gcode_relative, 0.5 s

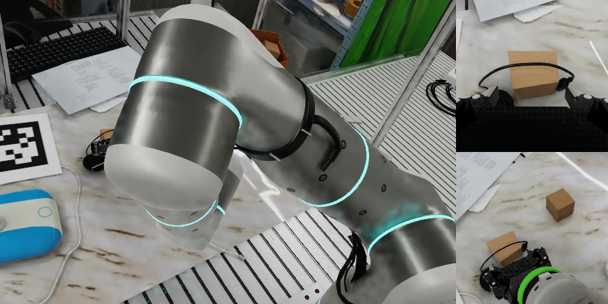R 640 136 53, 69 -17 -71, -23 -97 0, 80. Camera -33 464 831, 49 -52 -70, -54 -81 23

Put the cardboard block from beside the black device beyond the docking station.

G91 G1 X10.9 Y-2.8 Z-6.0 A0.0 B0.0 C0.0 S80.5
